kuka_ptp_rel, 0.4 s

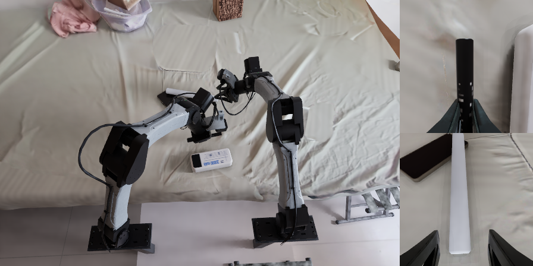R joints 5 147 121 -34 -51 -56, 563 -96 57, 24 81 -54, 96 -26 4, 48. L joints -38 121 94 -47 10 42, 347 -31 57, 11 -30 -95, -99 -16 -6, 13. Camera -116 -9 889, 50 0 -87, -4 -100 -3

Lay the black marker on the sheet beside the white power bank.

R: PTP_REL {A1 -1.84, A2 -13.84, A3 -15.24, A4 1.05, A5 4.38, A6 3.24}
R: GRIP(47.8)
L: PTP_REL {A1 -0.05, A2 0.05, A3 0.04, A4 0.01, A5 0.00, A6 -0.04}
L: GRIP(0.0)
